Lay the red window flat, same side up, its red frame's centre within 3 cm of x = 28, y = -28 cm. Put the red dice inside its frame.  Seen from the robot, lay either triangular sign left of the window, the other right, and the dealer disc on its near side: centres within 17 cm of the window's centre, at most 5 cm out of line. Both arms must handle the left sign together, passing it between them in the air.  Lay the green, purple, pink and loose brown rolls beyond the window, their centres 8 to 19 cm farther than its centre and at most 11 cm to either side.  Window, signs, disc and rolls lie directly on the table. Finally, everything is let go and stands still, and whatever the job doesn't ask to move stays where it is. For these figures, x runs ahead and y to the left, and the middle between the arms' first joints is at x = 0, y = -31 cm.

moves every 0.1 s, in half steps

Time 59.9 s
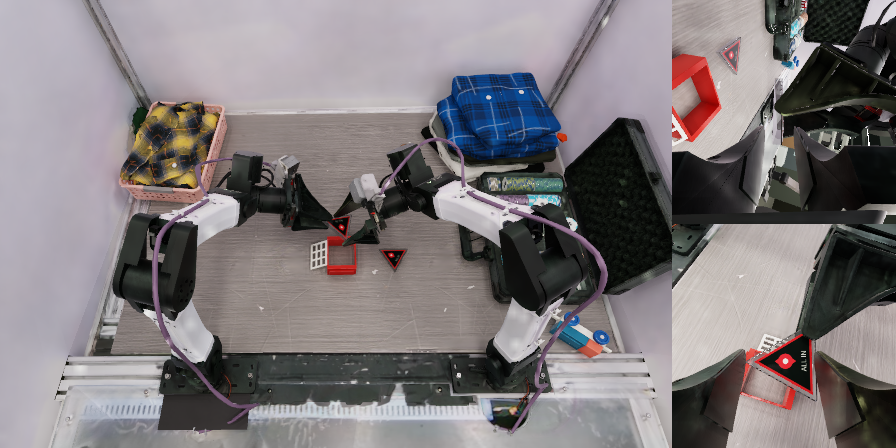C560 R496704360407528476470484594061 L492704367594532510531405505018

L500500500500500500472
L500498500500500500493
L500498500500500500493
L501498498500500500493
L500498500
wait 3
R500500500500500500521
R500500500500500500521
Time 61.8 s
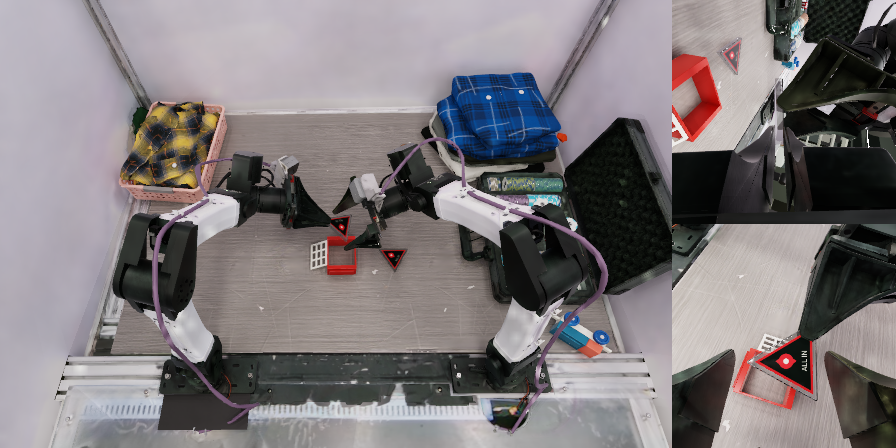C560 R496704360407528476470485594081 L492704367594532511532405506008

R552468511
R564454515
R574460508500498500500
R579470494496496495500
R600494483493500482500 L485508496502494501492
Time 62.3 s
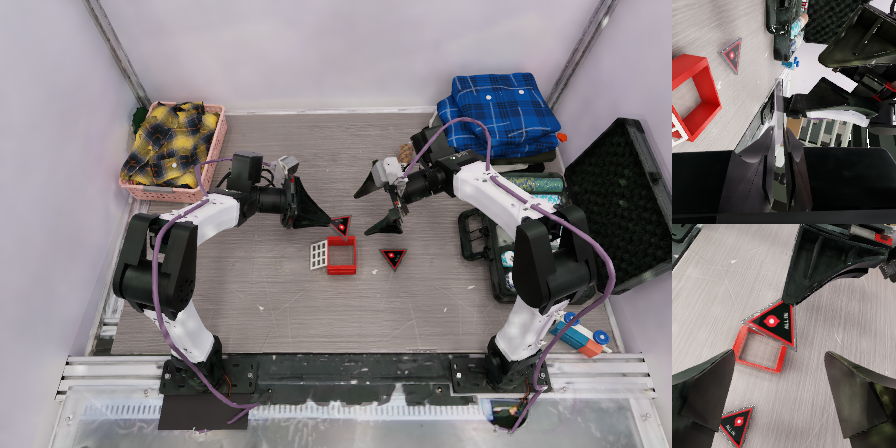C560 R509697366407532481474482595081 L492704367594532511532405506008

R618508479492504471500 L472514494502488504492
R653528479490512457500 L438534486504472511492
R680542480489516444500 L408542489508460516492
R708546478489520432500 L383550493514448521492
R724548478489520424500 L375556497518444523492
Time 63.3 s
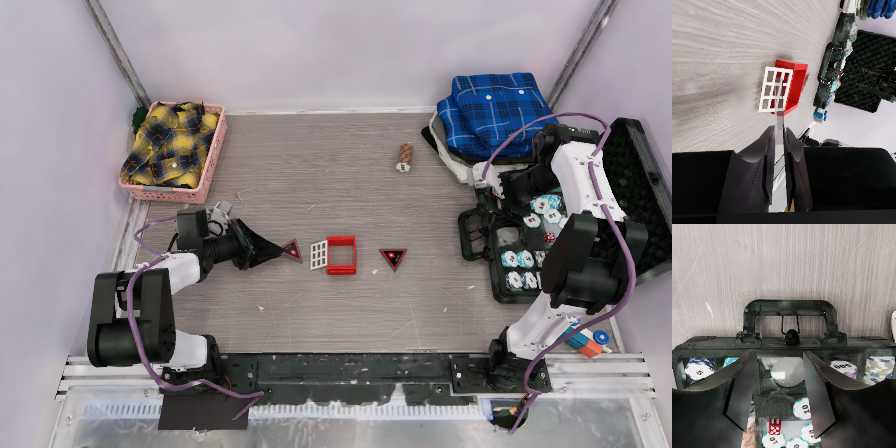C560 R583708368449586505503497600041 L462724359573547550542412522008

R693542482483514432500 L480544513514494508492
R665542486482510444500 L488540513511498506492
R644542491484510451500 L490534513511498506492
R614536495486506462500 L490526513512498504492
R591528495488504469500 L492522511512498504492
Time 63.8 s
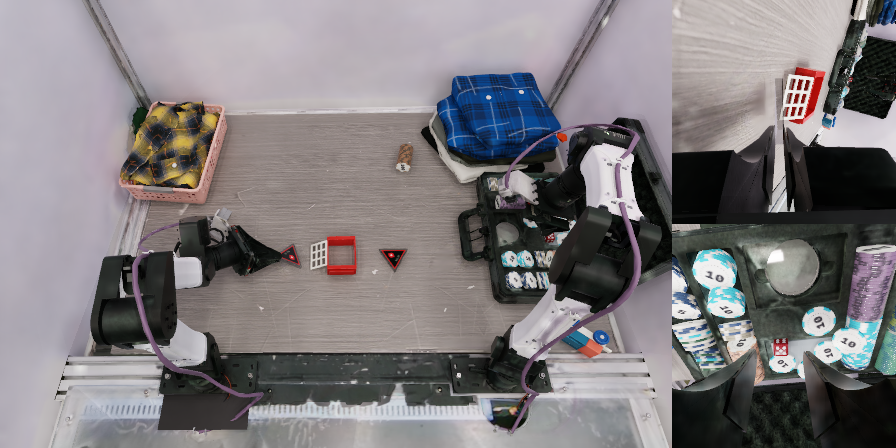C560 R610713367478598504514499599041 L461731359571548551543412522008

R560522497488500479500 L493514510510498503492
R541520496491498486500 L493508510509498504492
R525518496490496493500 L493504510508498503492
R516516495491496496500 L494504508508500503492
R513516492491496498500 L494504505506500502492
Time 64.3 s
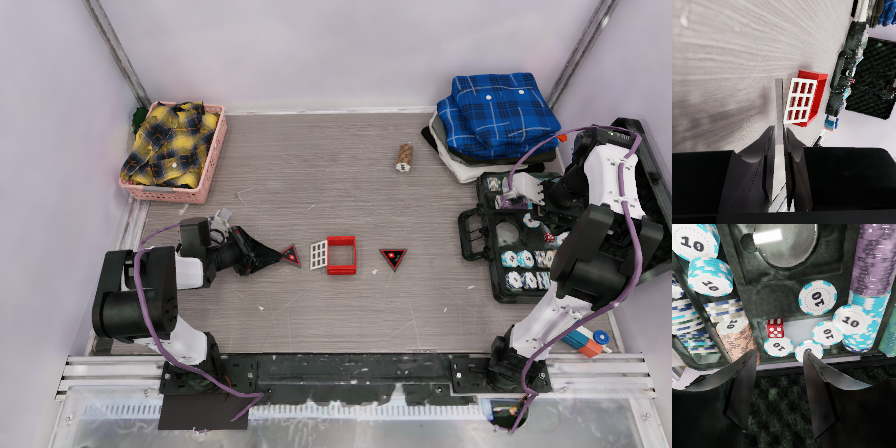C560 R615714367486599504515498599041 L461732360571547553543412520008

R510516493490496500500 L494504505
R509516492490496500500 L495504504
R508516493490496500500 L496502502
R506516492490496500500
R502510491493496500500
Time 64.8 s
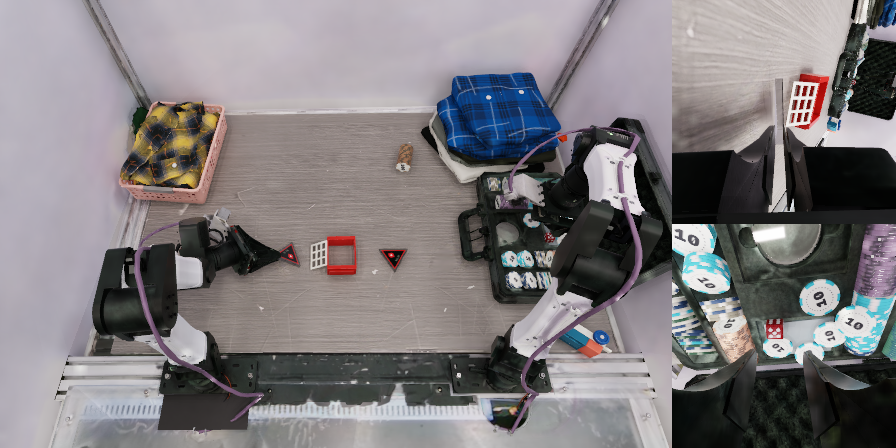C560 R617716367486599501514501599041 L460732360570546554544412518008

R500502493
R498498493
R498498493
R498498496
hold
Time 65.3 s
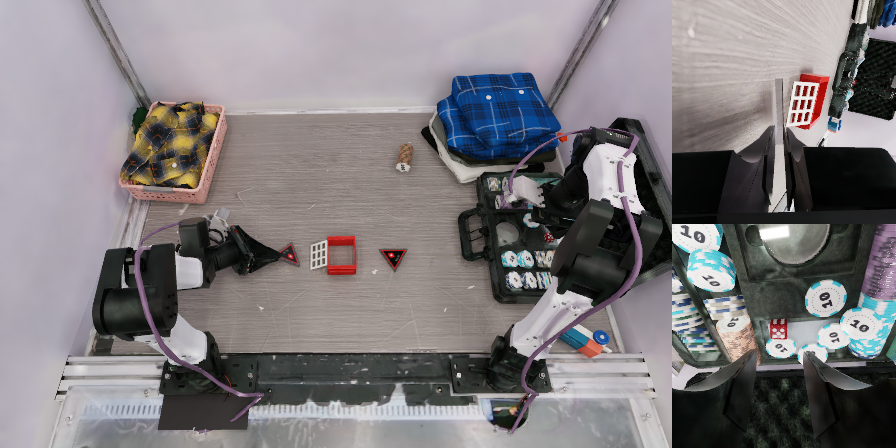C560 R617716366486599499512503599041 L460732360570546554544412518008

hold
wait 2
R500502500 L501500498498500499526
R501506498502498501500 L501500498498500499526
R502516497 L501500498498500499524
R504528495502494501500
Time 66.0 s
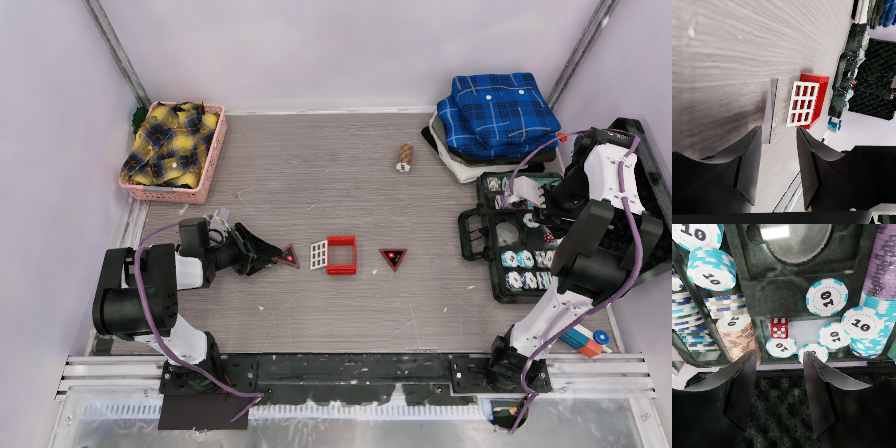C560 R617717366486599499512503599041 L460733360570546554544412518033

R501538496
R500542500
R499540504 L495500496
R500538507 L489498494
R500534507 L476498489
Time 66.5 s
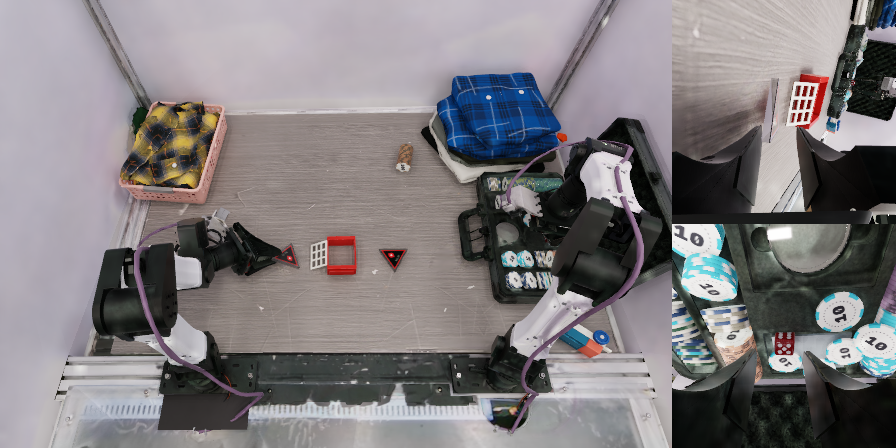C560 R617722365486599498510503599041 L459733360570546554543412519033

R500528507 L468498483
R501522506 L462494481
R499518504 L463490480503504502500
R499516502 L463474482506506502500
R497516500 L461458486506508502500
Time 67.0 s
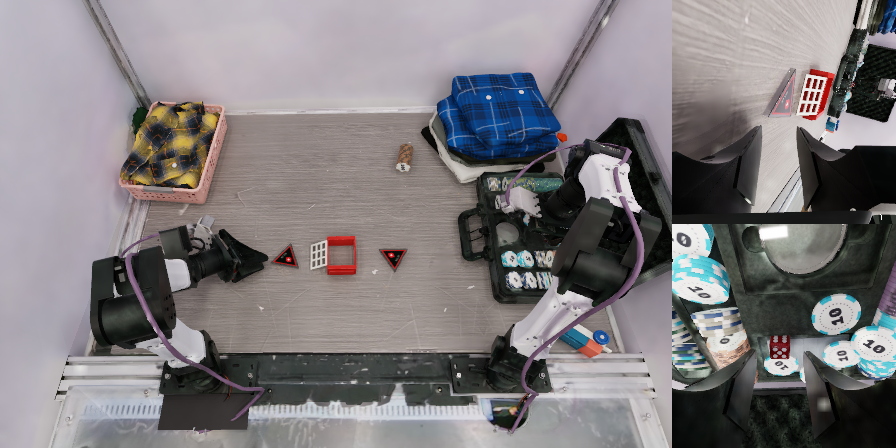C560 R617724366487599500510502599041 L451733357569547555542412522033

R496516499 L450426490506508502500
R497514498 L440400490506510502500
R497510500 L436382482504510501500
R499506502 L438376469498512499500
L451388458494512495500
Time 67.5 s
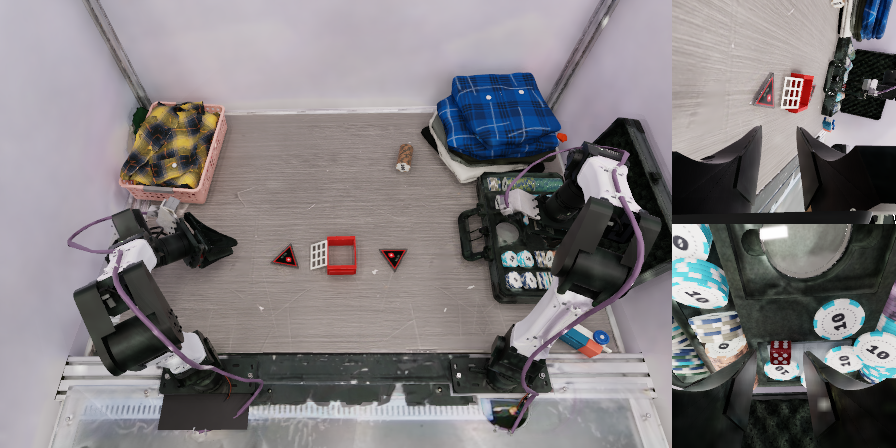C560 R617725366487599500510502600041 L435715359566547559546413517033

L464398455493512492500
L485426456492512491500
L498446463490510490500
L509464472494510491500
L510472483498508493500
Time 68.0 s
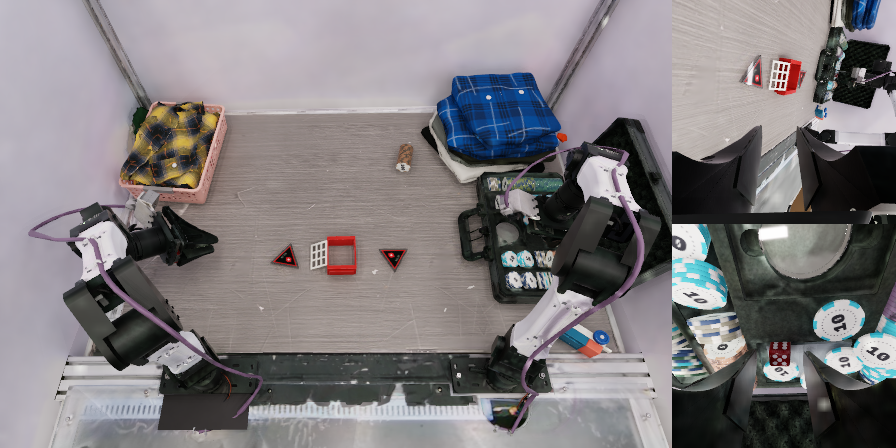C560 R617725366486599500510502600041 L430705354569548555545413519033

L507478490499506494500
L505478496
L503478500
L502478501
L502480501
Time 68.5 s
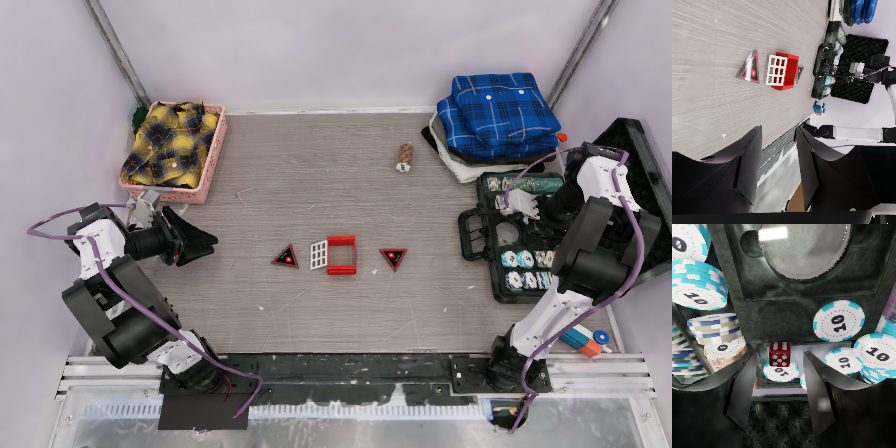C560 R617726366486599500510502600041 L430703353570547553545412518033

L502488501
L503494500
hold
hold
hold
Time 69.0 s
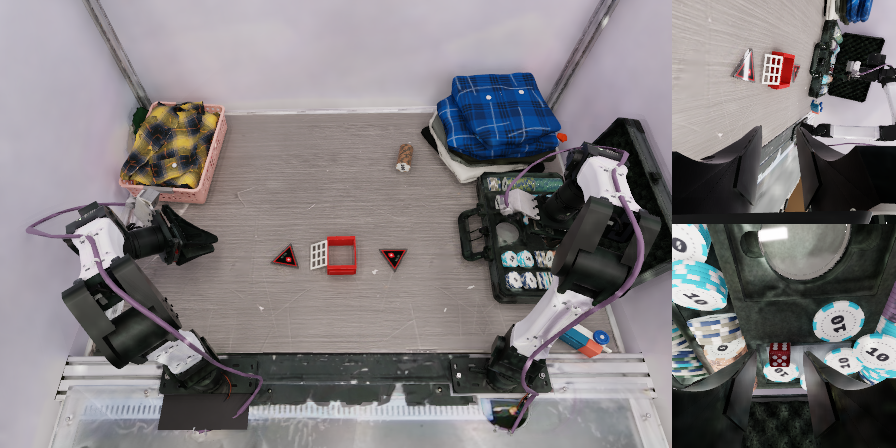C560 R617726366486599500510502600041 L430702353571546553544412518033

R498500499500500500469
R498500499498500499469
R500498500500500500478
R500498500500500500493
R500498500500500500493
R500498500500500500493
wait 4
R500488500
R500476500
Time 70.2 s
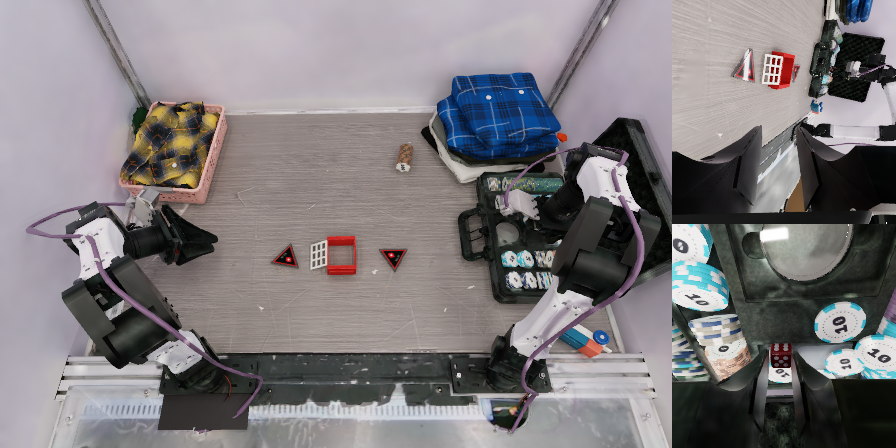C560 R617726365486599499510502599018 L430702353571546553544412518033

R500454500
R500434503
R495426504
R487426500
R455446494
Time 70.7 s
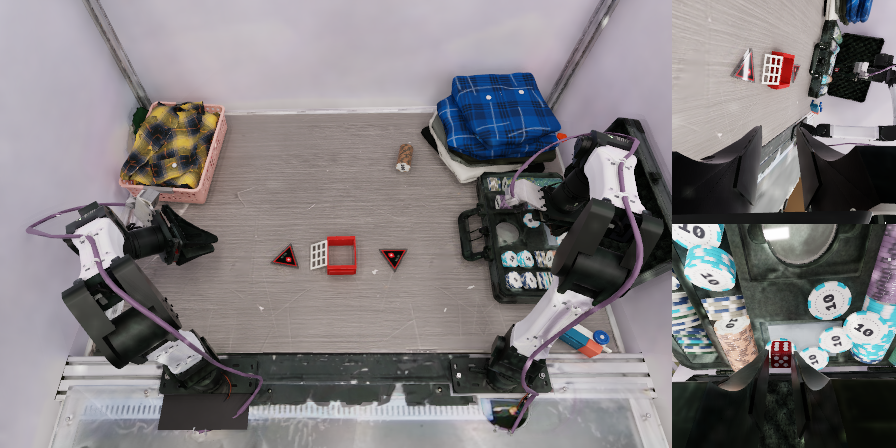C560 R617717366485599498510503599018 L430702353571546553544412518033

R428456493
R382470494504498498490
R353480490
R324492485503502500490
R310496493506506499490
